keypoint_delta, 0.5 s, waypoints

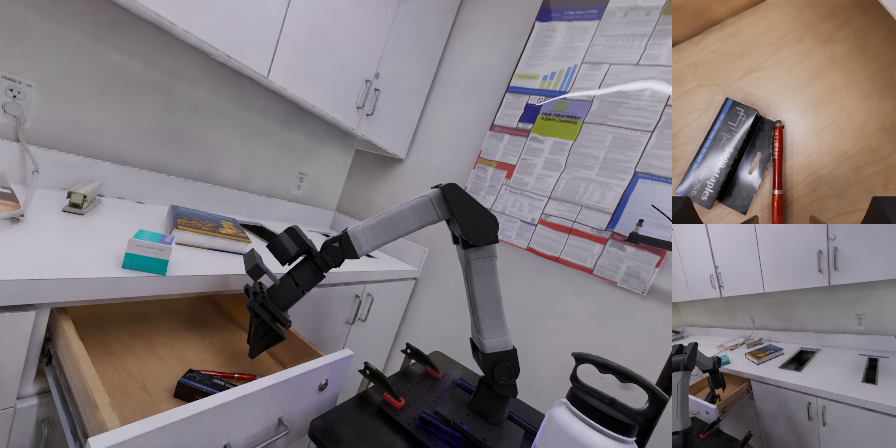R -52 348 594, -53 83 -19, -33 0 94, 41. Camera 259, 4 12 99, 95 -31 0

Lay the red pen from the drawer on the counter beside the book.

R476548486500501498498501507
